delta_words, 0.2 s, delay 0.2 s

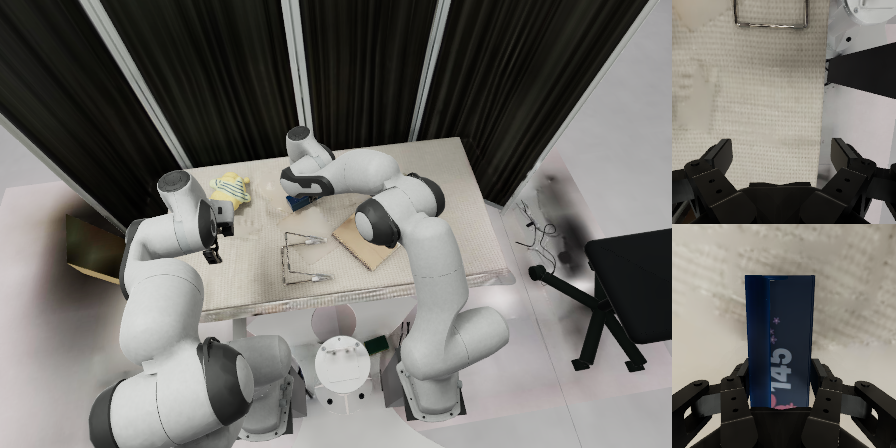R -127 1203 792, 0 100 0, 53 0 -85, 48. L -358 998 477, 0 100 0, 15 0 -99, 85. Camera 1255, -2 88 48, 100 2 0

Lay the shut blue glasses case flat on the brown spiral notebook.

R left 1 up 19 near 2 tipaway 0 close 40 L right 0
